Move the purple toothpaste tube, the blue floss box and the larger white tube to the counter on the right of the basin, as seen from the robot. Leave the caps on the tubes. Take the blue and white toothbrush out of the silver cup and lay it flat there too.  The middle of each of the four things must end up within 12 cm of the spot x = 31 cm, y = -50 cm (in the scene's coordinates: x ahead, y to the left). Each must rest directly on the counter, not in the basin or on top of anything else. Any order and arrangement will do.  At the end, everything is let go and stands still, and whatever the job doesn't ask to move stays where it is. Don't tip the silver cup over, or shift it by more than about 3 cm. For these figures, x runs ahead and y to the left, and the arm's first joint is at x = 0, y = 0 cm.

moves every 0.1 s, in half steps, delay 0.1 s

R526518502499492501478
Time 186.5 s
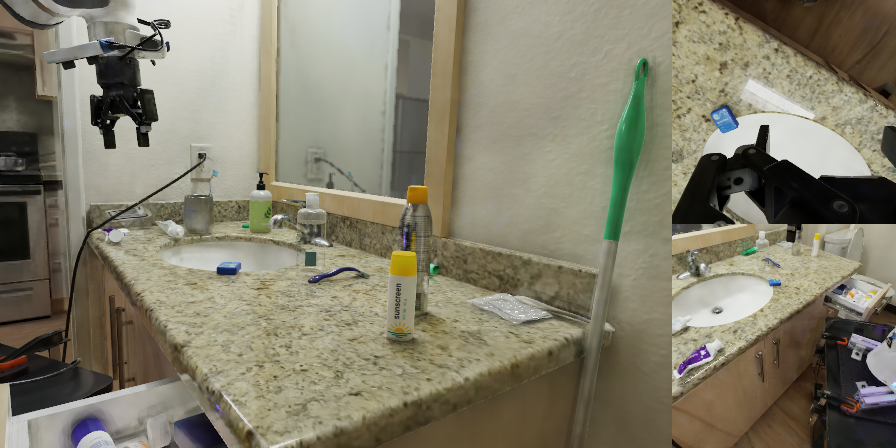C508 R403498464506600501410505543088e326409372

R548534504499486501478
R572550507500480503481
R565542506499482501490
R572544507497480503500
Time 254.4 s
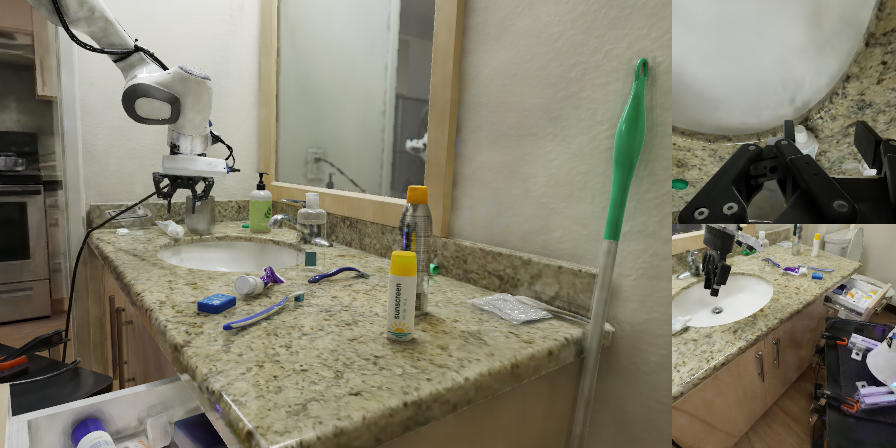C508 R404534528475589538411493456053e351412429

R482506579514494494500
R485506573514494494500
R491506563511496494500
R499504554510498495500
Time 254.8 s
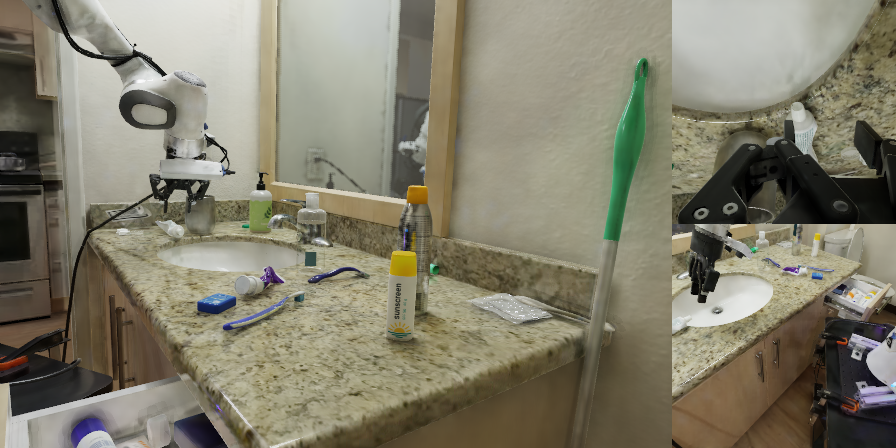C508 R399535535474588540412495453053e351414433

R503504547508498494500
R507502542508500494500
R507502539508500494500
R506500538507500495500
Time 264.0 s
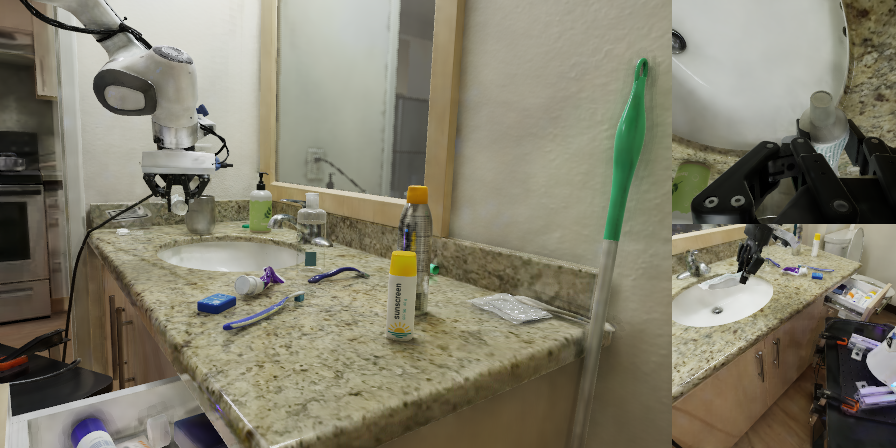C508 R413529502483587547404497471033e349406408

R543480439501516496490
R543480436503518497490
R545480433503520497490
R551480424503522497490
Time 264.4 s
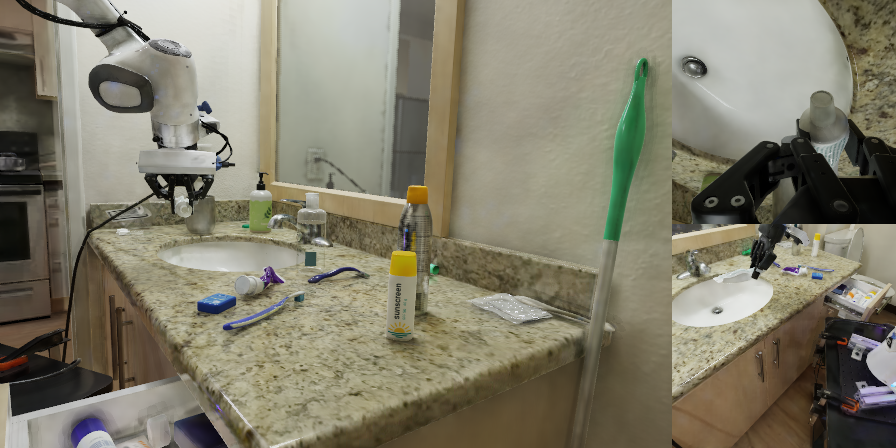C508 R420529490488587548402498479033e348405403

R543480439503518497490
R544480437503518497490
R547480434501520499490
R554482424501522499490
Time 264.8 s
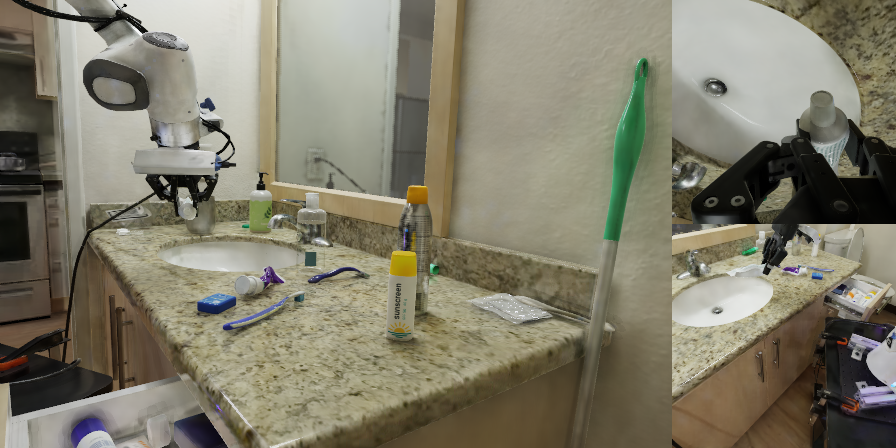C508 R425529481491587549401498485033e348405399

R546482439501518499490
R547480437501520499490
R547480434501520499490
R552480426501522499490
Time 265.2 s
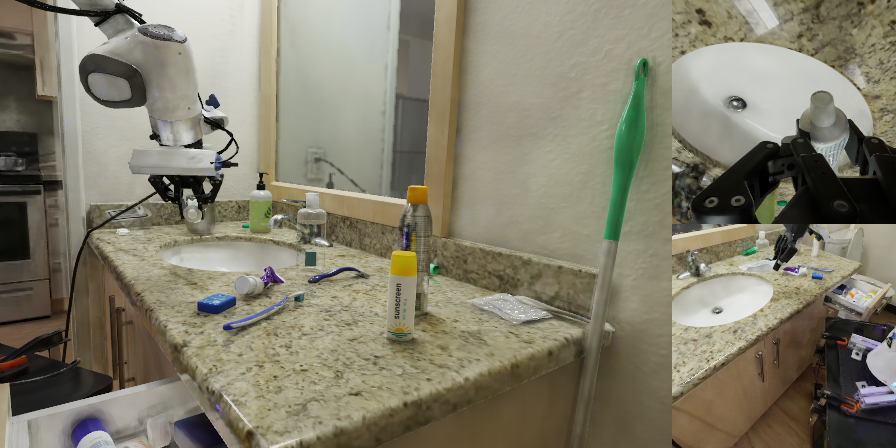C508 R432528470496587549400499494033e347405395

R543482442501518499490
R544482437501520499490
R546482436501520499490
R554482424501522499490
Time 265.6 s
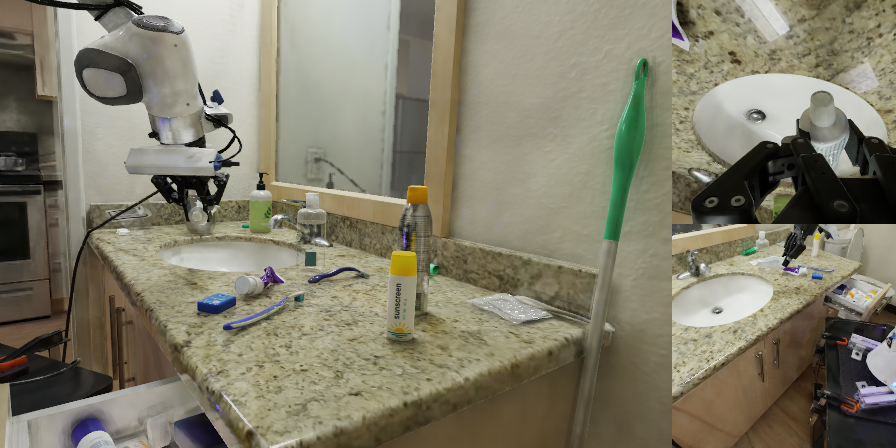C508 R438528460500587549400499502033e347405393

R546482439503518500490
R548482439503518500490
R553480437501518499490
R562480430501520499490
